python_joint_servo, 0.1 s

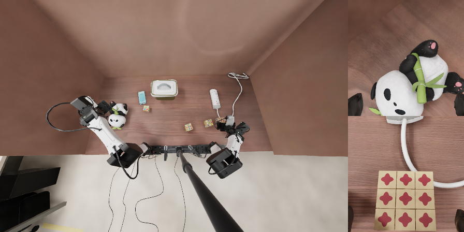R joints -50 61 25 -23 -30 -41, 216 -378 76, 65 -2 -76, -4 -100 -1, 86. L joints 44 82 82 -49 0 0, 274 533 272, 45 46 -76, 72 -69 0, 82. Camera 26 45 891, 30 -1 -95, -1 -100 0
right.servo_j([-0.874, 1.071, 0.430, -0.408, -0.524, -0.715])
right.gripper.move(0.086)
left.servo_j([0.770, 1.438, 1.437, -0.861, 0.008, 0.003])
left.gripper.move(0.082)

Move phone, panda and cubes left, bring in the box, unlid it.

right.servo_j([-0.863, 1.095, 0.407, -0.370, -0.519, -0.704])
right.gripper.move(0.080)
left.gripper.move(0.080)
